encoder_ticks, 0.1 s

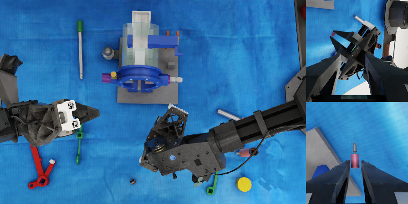R joints 20 29 0 -21 72 -125, -76 -42 65, 37 -3 -93, -82 45 -34, 9. L joints -33 -17 37 -121 -51 14, -72 105 247, 32 -74 -59, 4 -61 79, 22. Camera -168 -2 809, 21 -2 -98, 1 -100 2
2274,2380,2042,1810,2868,625,9,1675,1855,2466,672,1464,2212,22

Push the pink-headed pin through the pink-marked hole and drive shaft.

2293,2360,2064,1703,2870,608,0,1675,1855,2466,672,1464,2212,21
